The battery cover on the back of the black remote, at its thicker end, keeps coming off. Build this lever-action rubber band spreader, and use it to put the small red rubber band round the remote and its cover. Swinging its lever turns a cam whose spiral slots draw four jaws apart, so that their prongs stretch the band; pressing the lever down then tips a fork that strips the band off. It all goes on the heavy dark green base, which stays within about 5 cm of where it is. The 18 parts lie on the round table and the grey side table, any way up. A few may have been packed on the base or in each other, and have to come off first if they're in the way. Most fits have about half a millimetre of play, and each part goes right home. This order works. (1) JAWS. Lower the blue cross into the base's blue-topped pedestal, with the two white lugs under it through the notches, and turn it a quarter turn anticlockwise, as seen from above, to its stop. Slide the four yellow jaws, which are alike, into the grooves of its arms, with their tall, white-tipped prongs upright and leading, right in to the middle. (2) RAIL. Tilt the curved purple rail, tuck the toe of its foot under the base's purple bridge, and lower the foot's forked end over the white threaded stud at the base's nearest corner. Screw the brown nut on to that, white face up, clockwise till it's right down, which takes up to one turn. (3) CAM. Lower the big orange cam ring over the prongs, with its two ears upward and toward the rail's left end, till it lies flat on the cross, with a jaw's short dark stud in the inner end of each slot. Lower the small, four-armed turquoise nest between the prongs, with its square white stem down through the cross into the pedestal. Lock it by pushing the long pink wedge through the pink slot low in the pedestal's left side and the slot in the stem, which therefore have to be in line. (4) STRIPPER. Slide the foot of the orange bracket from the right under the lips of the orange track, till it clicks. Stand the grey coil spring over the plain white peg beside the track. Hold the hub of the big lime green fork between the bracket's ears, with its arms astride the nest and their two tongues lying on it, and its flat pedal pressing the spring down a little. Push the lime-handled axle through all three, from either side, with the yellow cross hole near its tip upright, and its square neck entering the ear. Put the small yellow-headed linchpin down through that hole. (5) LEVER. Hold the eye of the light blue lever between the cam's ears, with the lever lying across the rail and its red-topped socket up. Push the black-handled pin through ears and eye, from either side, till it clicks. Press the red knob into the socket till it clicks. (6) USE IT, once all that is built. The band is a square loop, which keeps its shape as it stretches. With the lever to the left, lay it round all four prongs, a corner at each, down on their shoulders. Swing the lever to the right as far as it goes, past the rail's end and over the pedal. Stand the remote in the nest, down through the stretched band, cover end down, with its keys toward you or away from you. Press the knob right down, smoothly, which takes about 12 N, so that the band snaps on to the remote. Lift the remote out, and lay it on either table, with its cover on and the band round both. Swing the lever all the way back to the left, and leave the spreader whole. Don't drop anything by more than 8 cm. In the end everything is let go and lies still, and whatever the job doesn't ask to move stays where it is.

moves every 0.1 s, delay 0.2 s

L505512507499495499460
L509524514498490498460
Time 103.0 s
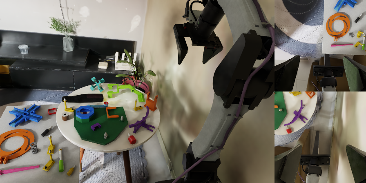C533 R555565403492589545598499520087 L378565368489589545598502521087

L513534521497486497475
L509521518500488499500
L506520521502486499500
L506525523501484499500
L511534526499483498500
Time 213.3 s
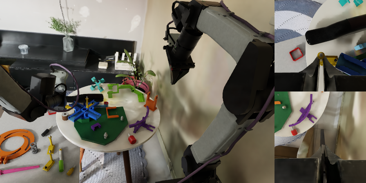C533 R542583398492591541598499520001 L439627417511538592599502487006

L505416510510500496495
L508417516517500493495
L510420523523499490495
L508427514516500493495
L505436504507500496495
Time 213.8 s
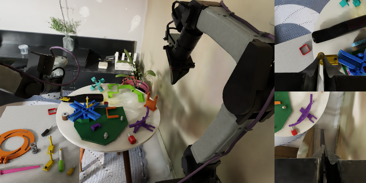C533 R542583398492591541598499520001 L438612416509544589599506487006

L505425500504500497495
L506415495504501497495
L511425479501504497495
L515443463498507498495
L520472452495510498495
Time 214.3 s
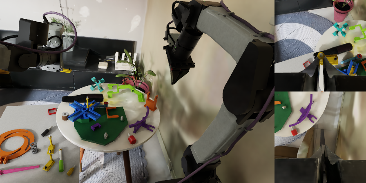C533 R542583398492591541598499520001 L439583420511533594599503487006

L526488449495512498495
L527497450496512497495
L520505463496509498495
L528510473496510498495
L537509481497513497495
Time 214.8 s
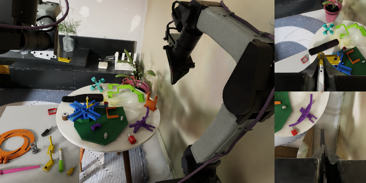C533 R542583398492591541598499520001 L444569406521533592597502478006

L539509484498513497495
L539513497498512497495
L537519511498509497495
L539522521499509497495
L538524516501508496495
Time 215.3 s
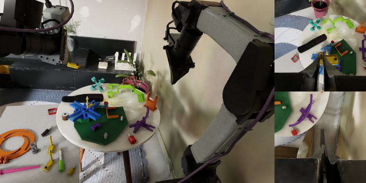C533 R542583398492591541598499520001 L455571399534536587593500464006

L535519507505508494495
L533519500507507493495
L525518498505505494495
L524526497503505495495
L524529497503505495495
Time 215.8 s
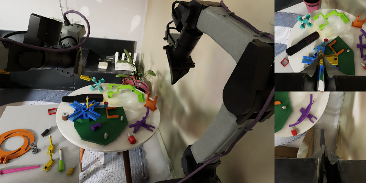C533 R542583398492591541598499520001 L464584402540539583590499457006

L527537494503505495495
L523530494502504495495
L523528494503504495495
L522525495504503494495
L523530494504504494495
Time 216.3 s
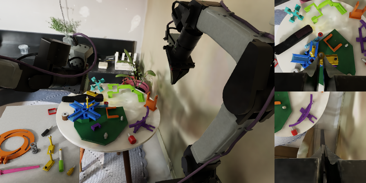C533 R542583398492591541598499520001 L469598400544540580588499453006

L520529494503503495495
L517523495503502495495
L515515497504502494495
L514513497504502495495
L512514496503501495495
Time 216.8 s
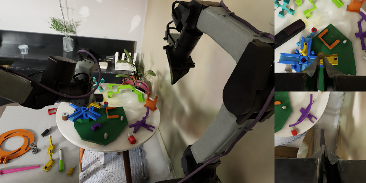C533 R542583398492591541598499520001 L473609399547540579587498450006

L512513494502502496495
L511512494502502496495
L510511494502501496495
L510512494501501497495
L510513493501501497495
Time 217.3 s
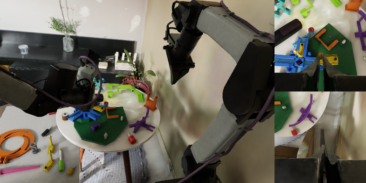C533 R542583398492591541598499520001 L475613399548537579586497449006

L509511494501501497495
L507508494501501497495
L506506494501500497495
L506505494501500497495
L506506494
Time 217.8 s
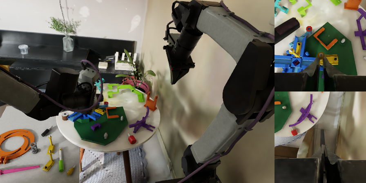C533 R542583398492591541598499520001 L476615398549537579585497448006

L506506494
L504505495
L502501498
hold
L500498501
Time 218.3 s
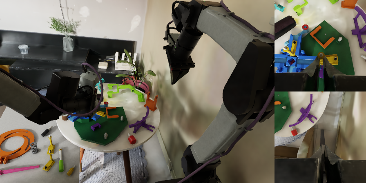C533 R542583398492591541598499520001 L478617397551536578585496447006

hold
L499502500
L499502500
L499502500
hold
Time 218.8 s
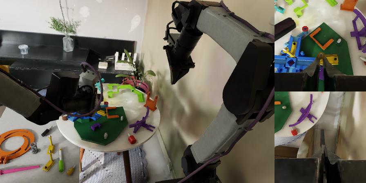C533 R542583398492591541598499520001 L478616397551534579585495447006

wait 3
L499504500499501501495
L499507500
L499508500499502501495
L499508500499503501495
L500507500499504500495
L500505501500504500495
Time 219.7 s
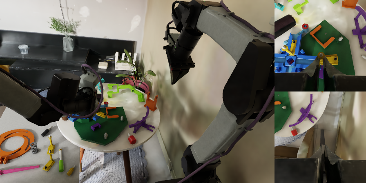C533 R542583398492591541598499520001 L478619397550536578585495448006

L501503500500504500495
L501500500501503500495
L500497501
L500497501
L500497502
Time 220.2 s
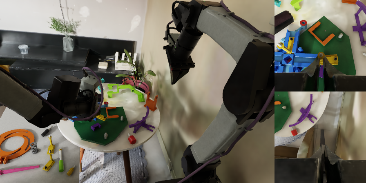C533 R542583398492591541598499520001 L478621396551538577584495446006

L500497502
L500497502
L499498502
L499499502
hold
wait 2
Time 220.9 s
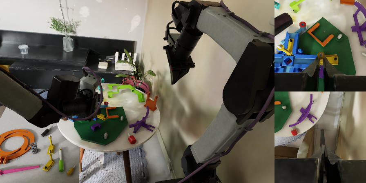C533 R542583398492591541598499520001 L478620396553537576583495445006

L499501500500501500495
L499501499500502500495
L498501498500503500495
L499502497500504501495
L500500498501503500495
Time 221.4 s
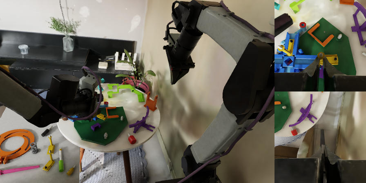C533 R542583398492591541598499520001 L478621396554537576583495444006

L501499499
L501498499
hold
hold
hold
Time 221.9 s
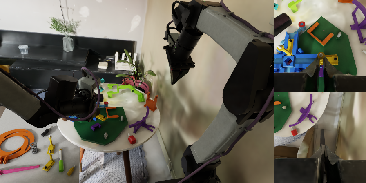C533 R542583398492591541598499520001 L478621396556536575581496441006

L500501500
L500502500
L500504500
L500506499
L499508499
L499508499
L500506500
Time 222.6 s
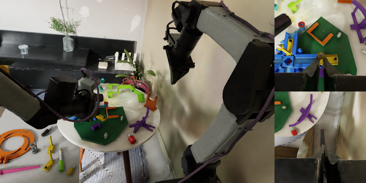C533 R542583398492591541598499520001 L478621396556535575581496441006

L500504501
L500503501
L500502500
L500502500
L500503500
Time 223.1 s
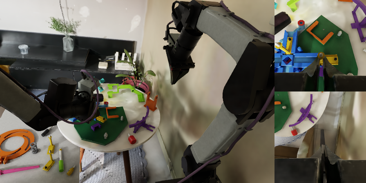C533 R542583398492591541598499520001 L478623395556535575581496441006

L500503500
L500502500
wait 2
L500502500
L500503500
L500503500
L499503499
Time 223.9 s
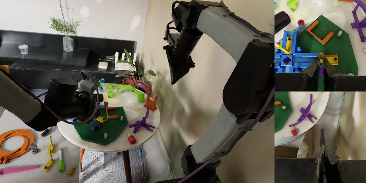C533 R542583398492591541598499520001 L478623396556535575581496441006

L499503499
L499503499
L499503499
L499503499
L499503499
L499503499
L499502499
L499502499
L499502499
L499502499
L499502499
L498502500
L496502500
L495502501
L493502502
L491502503
L490502504
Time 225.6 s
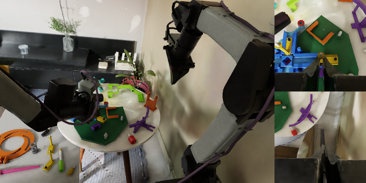C533 R542583398492591541598499520001 L478623396557535575581496441006

L491502504
L493503502
L495502501
L495503501
L495502501
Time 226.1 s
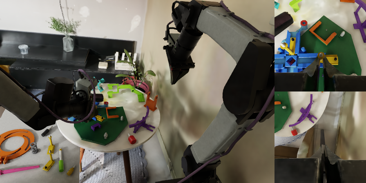C533 R542583398492591541598499520001 L476623397557535574580495441006

L495502500
L496503500
L496503500
L496503500
L497502500
L497502499
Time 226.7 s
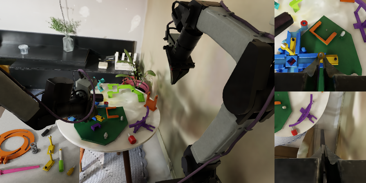C533 R542583398492591541598499520001 L476623397557535574580495440006

L498502499
L498502499
L498502499
L498502499
L498502499
L498502499
L498502499
L498502499
L498502499
L499502499
L499502499
L499502499
L498501501500500502495
L497500503501499504495
L496500504502499505495
L495499505503498506495
L492499508503498504495
L489499509502498503495
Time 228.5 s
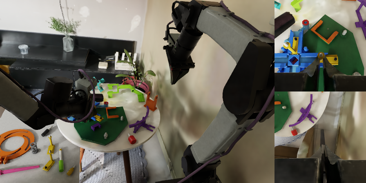C533 R542583398492591541598499520001 L475623397557535574580497440006

L487499511
L486499512
L487499511
L486499511
L486499511
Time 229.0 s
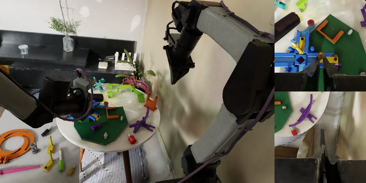C533 R542583398492591541598499520001 L472623399555536575580500441006

L486499512
L485499513502498502495
L484499513502497502495
L485499513502496502495
L486499513502496502495
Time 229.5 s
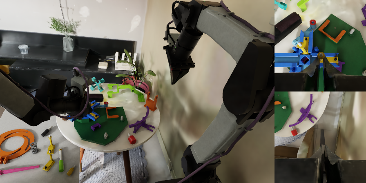C533 R542583398492591541598499520001 L470623400558536574579499438006

L486499513502495502495
L486499513502495502495
L487499513502494502495
L487499513502494502495
L487499512502494502495
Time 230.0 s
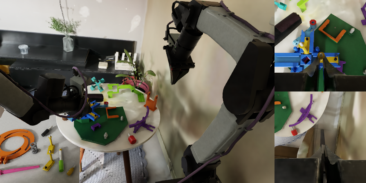C533 R542583398492591541598499520001 L469623400559535573578499437006

L488499512502494502495
L488499512502495502495
L489499511501495502495
L491499510501495502495
L492499509501495502495
L495499507501497501495
L498500504
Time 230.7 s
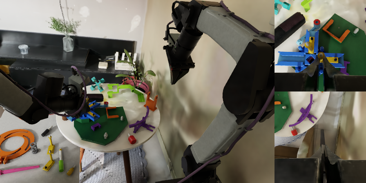C533 R542583398492591541598499520001 L467623402557536574579500439006

L498500504
L498500503
L499500503
hold
hold
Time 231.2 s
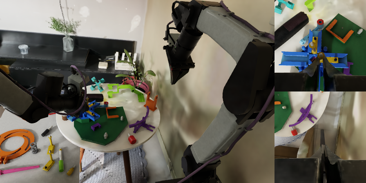C533 R542583398492591541598499520001 L466623403555536575580501441006

L500500501501499500518
L500500502501499500518
L501500501501500500515
L507495498501503498500
L508495498501503498500
L507495498501503498500
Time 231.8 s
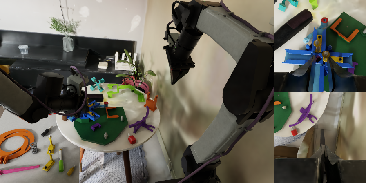C533 R542583398492591541598499520001 L464624404552537577582502443023

L507495498501503498500
L507495498501503498500
L507496498501503498500
L507496498501503498500
L507496498501503498500
L506496498501503498500
L506496498501502498500
L506496498501502498500
L506496499
L505496499
L505496499
L504496500
L503496500
L503496500
L503496500
L502497500
L502497500
L501498500
L501499499
hold
L494496488
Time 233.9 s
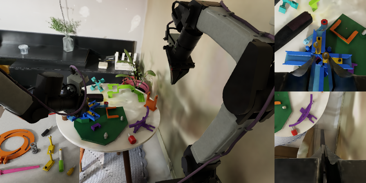C533 R542583398492591541598499520001 L464623404552536577582502443023

L487491477499501500500
L483480466499496499500
L483468463499490499500
L483463464499482499500
L483468464497476501500
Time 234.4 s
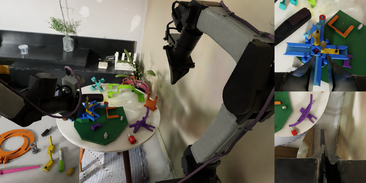C533 R542583398492591541598499520001 L462620398553535577582501443023

L478480465494471502500
L471491466492468504500
L466503467492466505500
L463508468493465505500
L462510468494464505500
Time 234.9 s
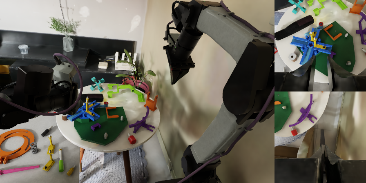C533 R542583398492591541598499520001 L463603386541530586591498458023

L461510468496463505500
L461510468497463505500
L462507469499463505500
L464514474501466504500
L466526478502470505500
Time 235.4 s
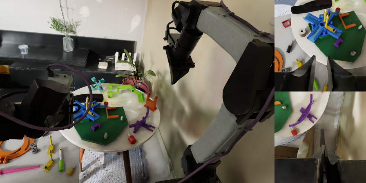C533 R542583398492591541598499520001 L457607371508538592600498492023

L466538480502474507500
L468539481502477508500
L471537481503479507500
L473532483504481507500
L478517488506485506500
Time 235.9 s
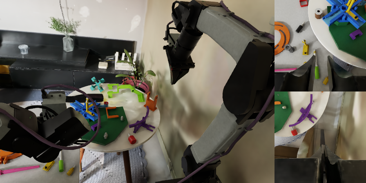C533 R542583398492591541598499520001 L452621363482540590598498521023

L479510490506487506500
L480506491506489506500
L481507492505491508500
L481505492504493510500
L481501494504495511500
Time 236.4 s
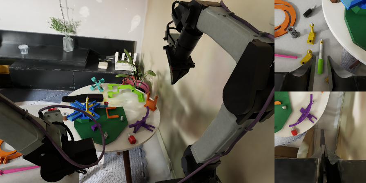C533 R542583398492591541598499520001 L450632359469542585593496536023

L483497495504496511500
L483496495503497512500
L484496496503498512500
L483496495502499513500
L483496495501499513500
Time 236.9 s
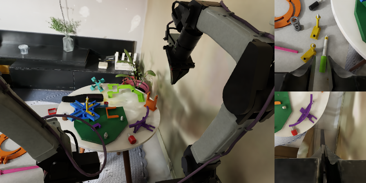C533 R542583398492591541598499520001 L448638357462541583590493544023

L484494496501500513500
L485491497501501513500
L485490497501501513500
L485490497500502514500
L485490497500502515500
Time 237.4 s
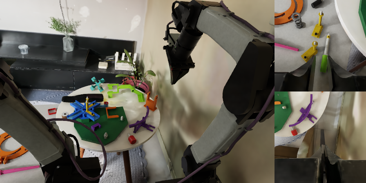C533 R542583398492591541598499520001 L448640356460540582588491547023

L485489497500502515500
L485490498500502514500
L486490498500502512500
L487492498500501510500
L489494498499501508500
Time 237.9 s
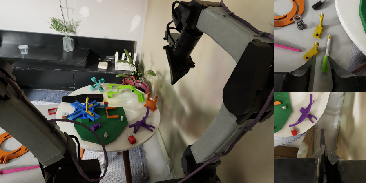C533 R542583398492591541598499520001 L447639356459538583588495546023

L492497498499500506500
L495499499499500503500
L498500499
hold
hold
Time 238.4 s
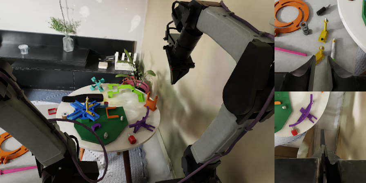C533 R542583398492591541598499520001 L444638355457534583589501546023

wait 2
L498506504
L496510507
L497510507
L494513508
L494513509
L493514509
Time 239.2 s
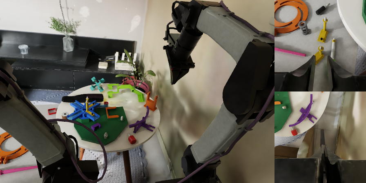C533 R542583398492591541598499520001 L444639356457535583589502545023

L495510508
L496509508
L496509508
L494511508
L494511508
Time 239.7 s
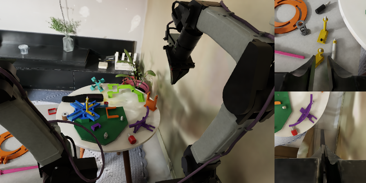C533 R542583398492591541598499520001 L443642358457535583589502545023

L495509507
L497506506
L498504505
L497503504
L496503503
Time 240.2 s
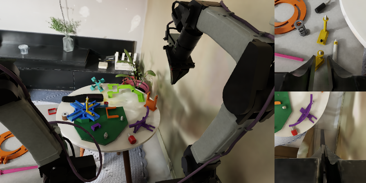C533 R542583398492591541598499520001 L443644360458536583590502544023

L495503503
L496502502
L498501502
hold
hold
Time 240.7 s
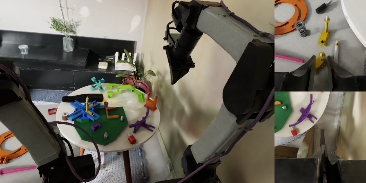C533 R542583398492591541598499520001 L442645360457535583589502545023

hold
hold
L499500499500499501477
L499500499500499501477
L500500499500499501488
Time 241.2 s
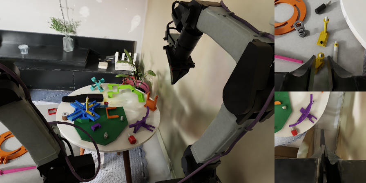C533 R542583398492591541598499520001 L442645361458535583589501545023

L501500499500500500495
L501500499499500500495
L502500499499500500495
hold
L503500500
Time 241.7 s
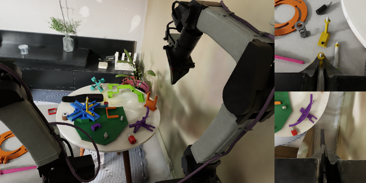C533 R542583398492591541598499520001 L441645361457534584589502545006

L503500500
hold
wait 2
L500483500
L499465500500501501495
L500442503500506500495
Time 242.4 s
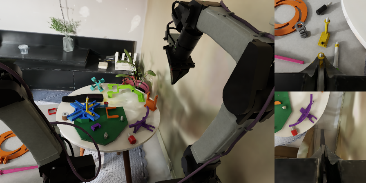C533 R542583398492591541598499520001 L441645361456534583589503546006

L502426506501511499495
L500424509500518502495
L494432511498522507495
L497452518498525508495
L505464525499529507495
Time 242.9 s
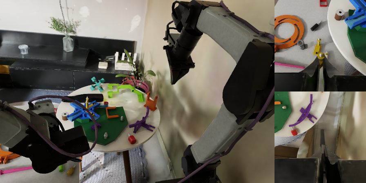C533 R542583398492591541598499520001 L442621362467535588593496536006

L511477531500532506495
L516480534502534504495
L521480537505536501495
L525479538507538498495
L526478538508539496495
